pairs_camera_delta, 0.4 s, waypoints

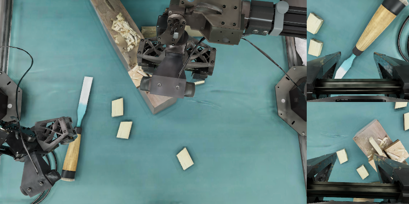R 50 -57 611, 5 44 90, -98 -15 12, 62. L -227 99 696, 31 17 94, -87 46 20, 54. Camera 797, 1 -19 -98

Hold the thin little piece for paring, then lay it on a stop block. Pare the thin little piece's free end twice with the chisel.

R: position x=-27 y=-13 z=+6 rotation rx=-13.2 ry=-1.5 rz=-22.8 | L: position x=-4 y=+12 z=+12 rotation rx=+14.2 ry=-3.7 rz=+16.2 grip=-1
